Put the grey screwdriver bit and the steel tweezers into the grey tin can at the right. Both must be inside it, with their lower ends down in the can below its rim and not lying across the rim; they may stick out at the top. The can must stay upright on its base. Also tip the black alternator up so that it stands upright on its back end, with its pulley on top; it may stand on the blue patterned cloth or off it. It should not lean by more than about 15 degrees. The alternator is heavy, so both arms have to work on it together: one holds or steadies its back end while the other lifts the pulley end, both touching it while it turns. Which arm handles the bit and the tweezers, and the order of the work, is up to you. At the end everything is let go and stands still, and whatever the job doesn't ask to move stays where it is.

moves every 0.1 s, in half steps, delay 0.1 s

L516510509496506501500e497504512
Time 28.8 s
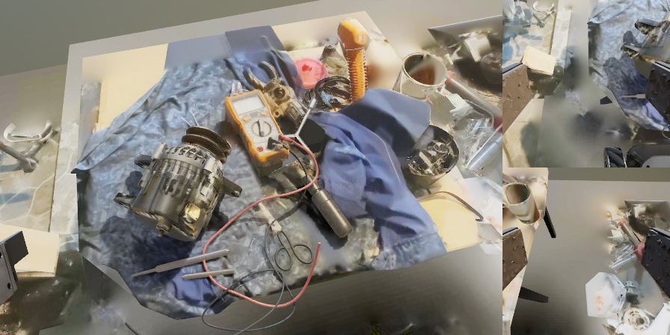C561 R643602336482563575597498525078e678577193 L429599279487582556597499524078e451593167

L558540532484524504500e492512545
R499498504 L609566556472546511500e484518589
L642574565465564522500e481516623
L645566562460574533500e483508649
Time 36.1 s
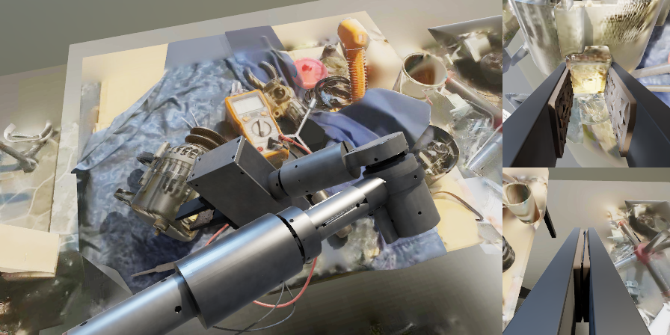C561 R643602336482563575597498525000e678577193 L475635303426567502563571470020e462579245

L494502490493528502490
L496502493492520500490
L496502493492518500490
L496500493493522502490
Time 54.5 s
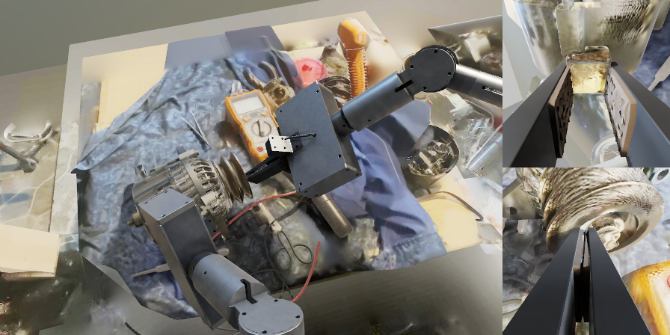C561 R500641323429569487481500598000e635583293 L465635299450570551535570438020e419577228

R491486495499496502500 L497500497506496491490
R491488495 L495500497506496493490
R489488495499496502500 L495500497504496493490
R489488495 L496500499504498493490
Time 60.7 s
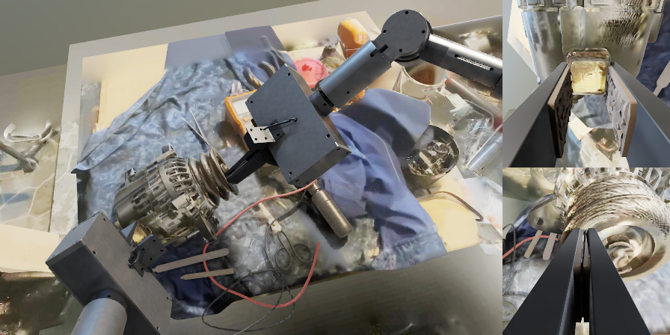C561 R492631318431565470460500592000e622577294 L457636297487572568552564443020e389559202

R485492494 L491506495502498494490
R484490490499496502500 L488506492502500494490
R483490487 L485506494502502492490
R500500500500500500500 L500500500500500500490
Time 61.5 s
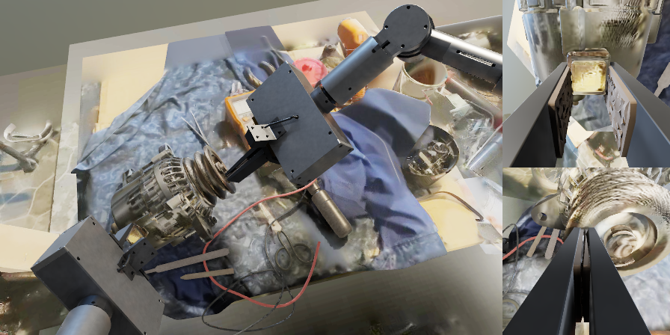C561 R492630317431566469459501591000e622577294 L456636297492571570554562443020e387556199

R497502497e498500499 L496502499
L496502499
L497502497
L497502497
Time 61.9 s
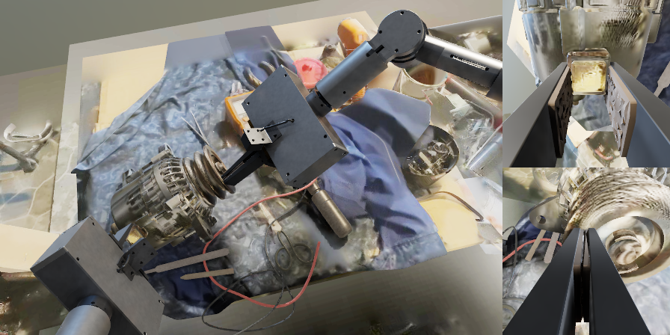C561 R491631317431565468459501591000e621576294 L456636296492571570554562443020e387556199

R498500501
R497500503 L496502499
R495500505 L496502499
R495500505
R495498505
R495498505
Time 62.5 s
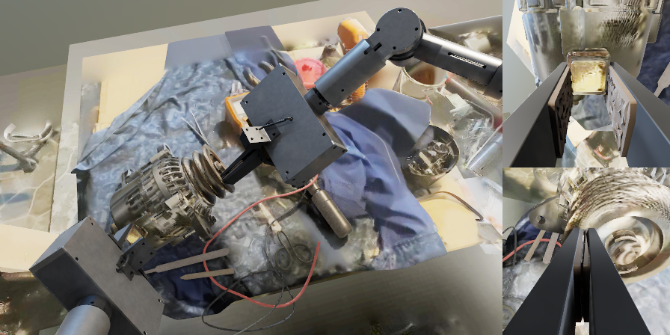C561 R490631317431564467458501591000e620576294 L456636296492571570555562444020e387556199

R495500505501502502500
R495500503e497506487
hold
R496498501
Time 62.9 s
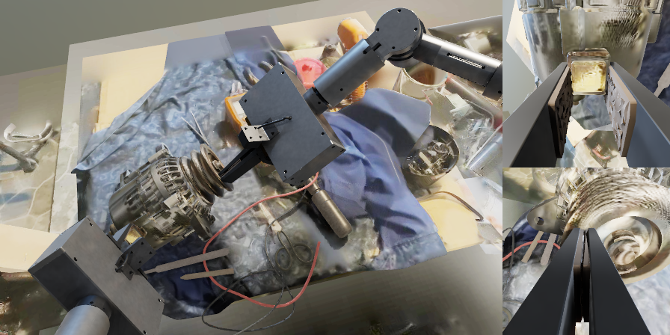C561 R490630318430564468458500591000e619576293 L456636296492571570556561445020e387556199

R496498501500504500500
R496498499
R496498499 L499504498500502500490
R494496500 L499504498
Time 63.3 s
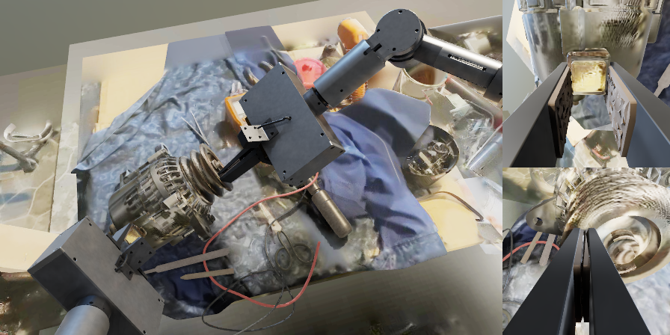C561 R489630318430564469459500591000e620576293 L455636296492571570557561445020e387556199

R492496500 L497502497
R494496498499502502500 L496502499500500500490
R492494498e493504488 L494504498
R492494498e491502489 L495504497
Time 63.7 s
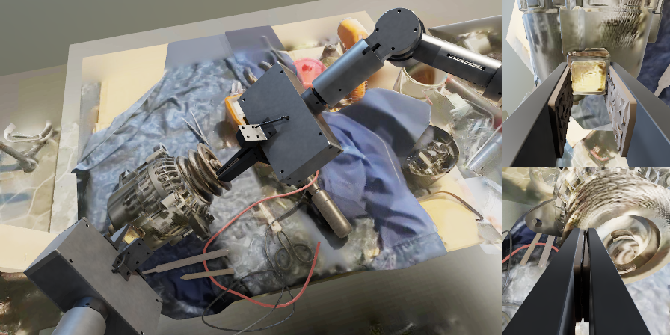C561 R489630318430564469460500592000e619576293 L455636296492570571558561446020e386555198

R491496495 L495502497500502500490
R491494495 L494504498502502499490
R489494495 L492504498
R500500500500500500500 L500500500500500500490
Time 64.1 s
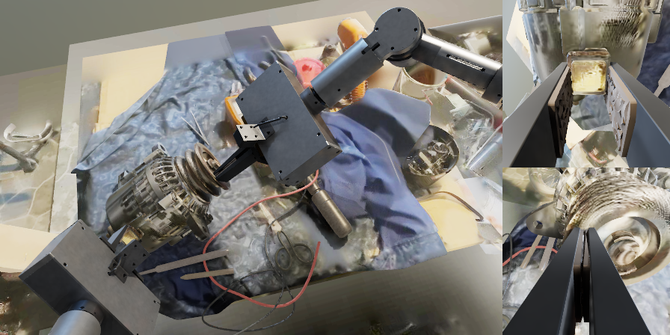C561 R488629317429564470460499592000e618577291 L455636296494570571559560446020e386555196

R500500500 L500500500
R506504508
hold
hold
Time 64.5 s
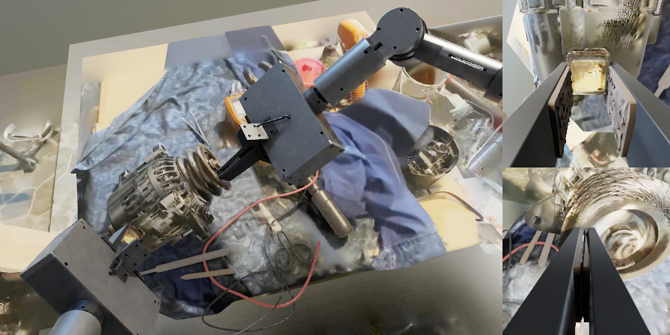C561 R489630318430564470460500592000e619577292 L455636296494570572558560446020e386555196

hold
R499500502501502498500e502500501
R500502508501508496500e505502503
R502502515502512494500e511502505
R503502519504516493500e514502508
R502504521505522491500e520504510
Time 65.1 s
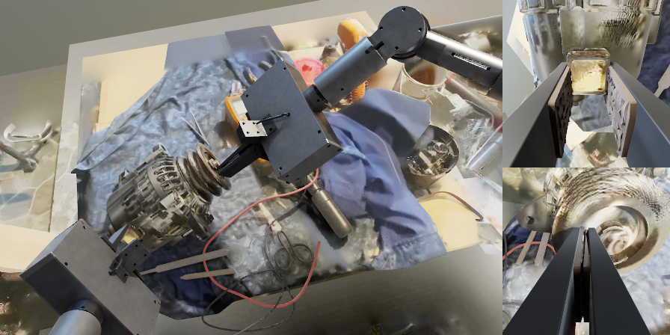C561 R489629320430567475467500594000e621577293 L455636296494570572558560446020e386555196

R503502519504524493500e524504511
R502500515503524495500e526504511
R501498511503524497500e526504511
R499496504504524501500e528504512
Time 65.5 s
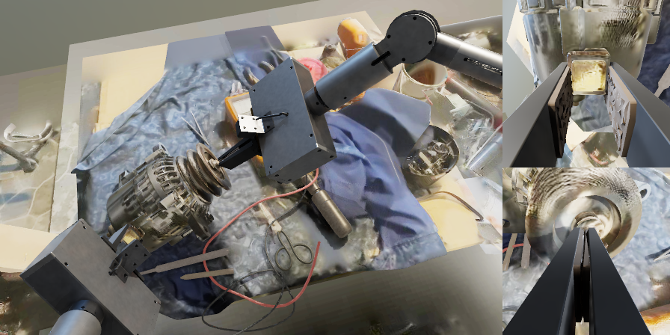C561 R489629324430571490485499599000e626578295 L455636296494570572558560446020e386555196

R499494496501522502500e528504510
R501494490499518502500e525502509
R500494485499514504500e523502508
R500496484498512506500e521502508
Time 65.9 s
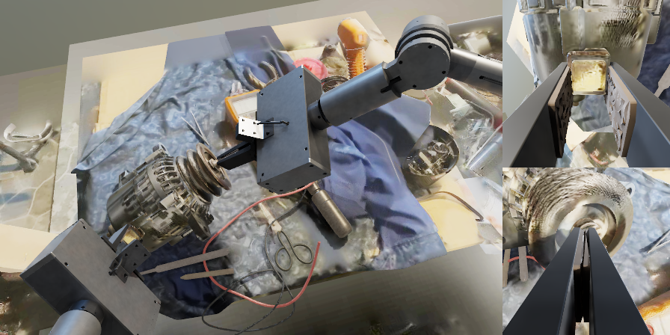C561 R489628322428569501501499600000e631579297 L455636296494570572558560446020e386555196

R501498488499510504500e517502507
R502500492e510500503
Re504500501
hold
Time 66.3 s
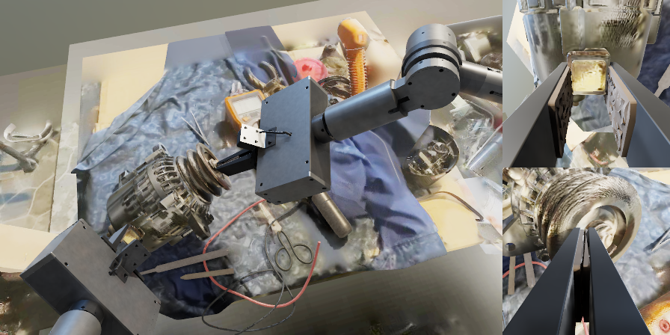C561 R489628320427568505507500600000e634579298 L455636296494570572558560446020e386555196

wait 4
L496502499
R496502499
R493504496
R491502494
R493502496
R494502498
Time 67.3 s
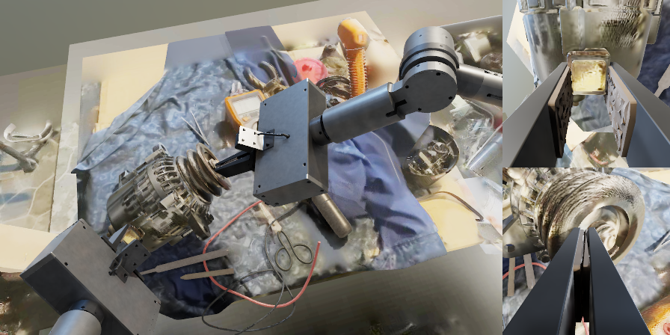C561 R488628320427568505507500600000e633579297 L455636296494570572558560446020e386555196

Re492510483
Re493510481
R499502498
R499502498
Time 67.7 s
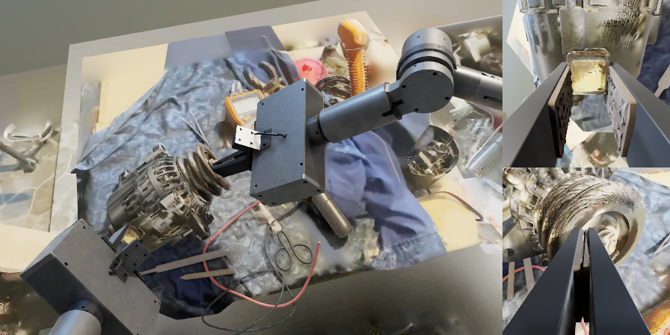C561 R487628320426567505507500600000e632580295 L455636296494570572558560446020e386555196

R498500499
R498500499 L500502500499498502490
R497500497
R497500497e493506486 L498500499499498502490
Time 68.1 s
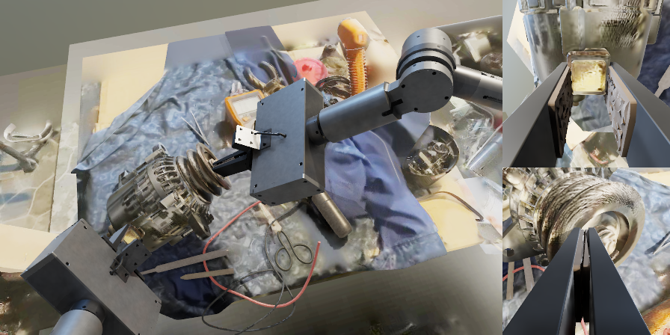C561 R487628320427568505507500600000e632580295 L455636296494570572558561446020e386555196

R497500497e492508485 L496502499498496501490
R495498495 L496502499
R493498494 L496502499
R493496496 L496502499
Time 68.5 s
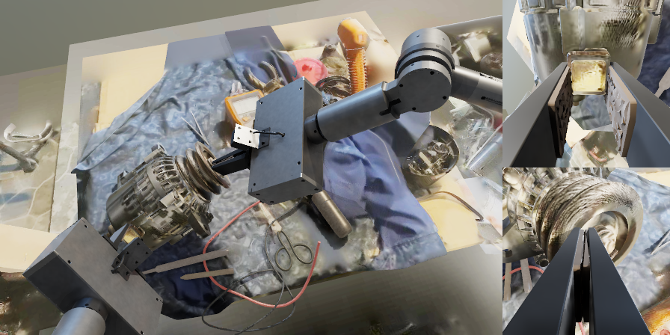C561 R487628321427568506508499600000e631581293 L455636296492570571559560447020e386556197

R491496494 L497502497500498500490
R490496491 L495504497
R490496491 L492504498500498500490
R489494489e486506482 L493502496501500498490
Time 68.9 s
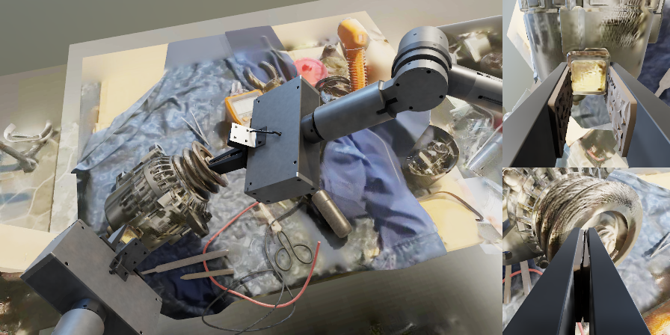C561 R486627321427568507508499600000e630581293 L454636296492570571561560448020e386556196

R487494488499502502500e485508479 L493502496502502499490
R488494484 L491506495503504497490
R486494482 L489506495501506496490
R486492482500502500500 L485504496503510497490
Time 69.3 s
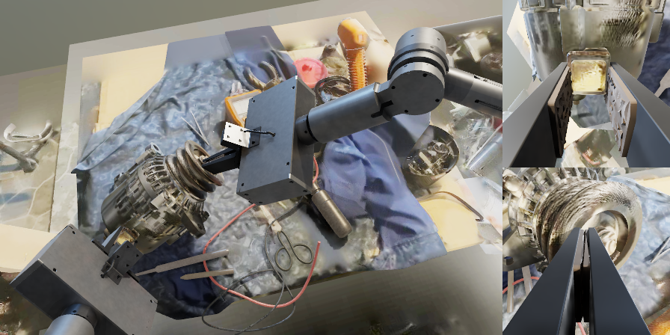C561 R483625320426567508510499599000e628581291 L453637295495569572565557450020e385553193

R487492480 L484504498503512497490
R484492475499500502500 L480508497503516497490
R485492473e486508475 L478508496505518497490
R483492471499500502500e485510473 L476508498505520497490
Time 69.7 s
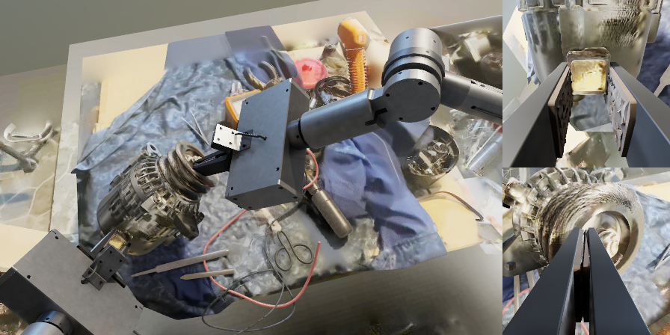C561 R480623317426566510513499599000e626582289 L450638295505567574567553448020e381547188

R481494470 L475510500503522495490
R481494472501500502500 L475510500503520495490
R500500500500500500500 L500500500500500500490
R500500500500500500500 L500500500500500500490
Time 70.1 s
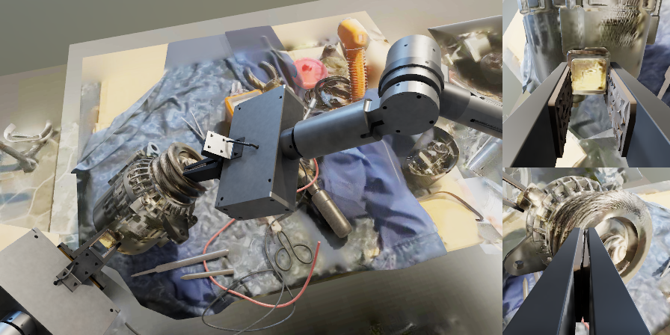C561 R479621315425565512514498599000e624583286 L447638296518564575565549443020e379542182

R501502496 L504498501
R504502501 L503498497
L511496497
L509498496
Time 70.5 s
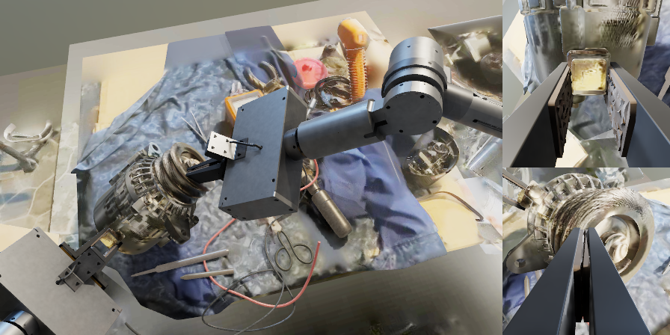C561 R479622314425565511513499599000e625583286 L447638296518564575565549443020e380543181

hold
hold
hold
R508502500500500508500
R514504502500498516500
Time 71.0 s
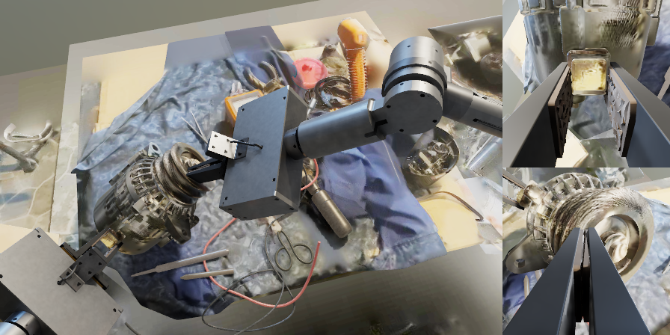C561 R479622314424564511513499599000e626584286 L448638296517564575565550443020e380543182

R516514502501496519500
R517522507502498517500
R512516503500500508500
R511512507499498510500
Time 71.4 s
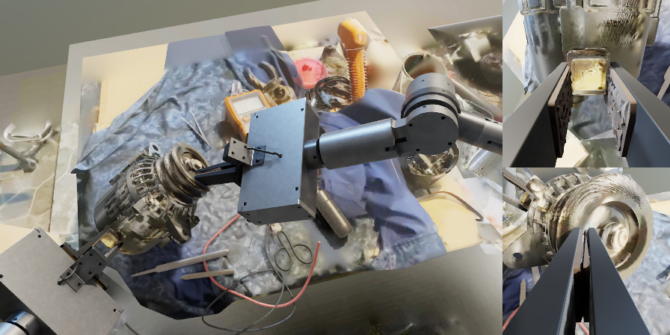C561 R482625314417554510511500599000e634588283 L448638296517564575565550443020e380543182

R511516513502496515500
R509516511499500510500
R504512507499500510500
R500510506502496517500
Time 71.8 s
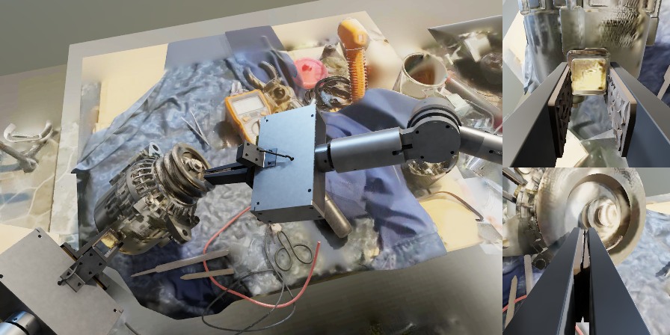C561 R484627316412547509510500600000e638589283 L448638296518564575565550442020e380543182

R499508502499496510500
R499506502
R498502499500498500500
R496502499500496500500
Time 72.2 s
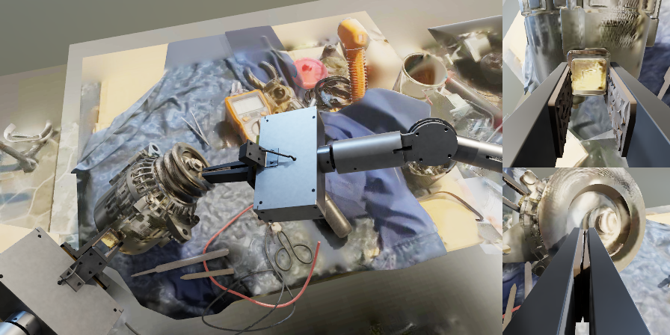C561 R483627317409540507508501600000e639588284 L448638296518564575565550443020e380543182

R496504499 L501502498
R496502499501496498500 L501502498501500498490
R495502497 L499502498
R493500496502496499500 L497504497
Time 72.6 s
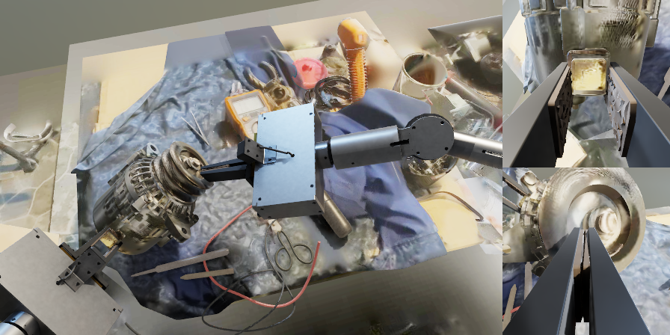C561 R482627317409541505506501600000e638588285 L447638296518563575566549443020e380543181

R493500494 L497504497501502498490
R493498494502496499500 L497504497
R491496494 L495506497501502496490
R490496491501496498500 L495506497502502494490
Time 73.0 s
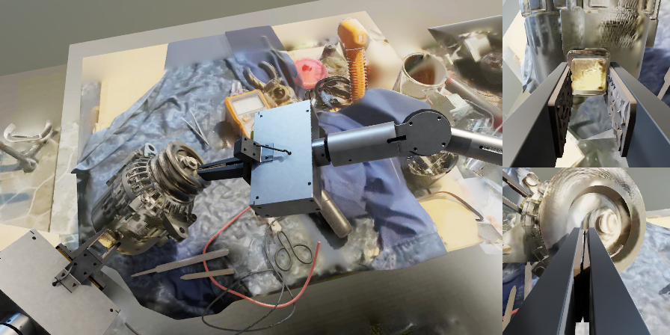C561 R481626317409541504504500600000e637587286 L447638295520562576568547444020e381543178

R489496489 L493506494501502496490
R487494488500496500500 L493508496502502494490
R485494488500494500500 L493510496502504494490
R483492485 L491510495502504494490
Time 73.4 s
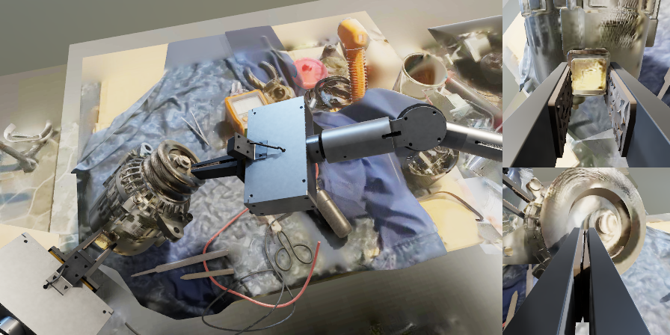C561 R479624317409541502503500600000e635586287 L445638295524560576571543444020e383546172

R482492483501496498500 L490510497502504492490
R480492482501494498500 L488514497502506492490
R479492480502492499500 L488516497504506493490
R500500500500500500500 L500500500500500500490
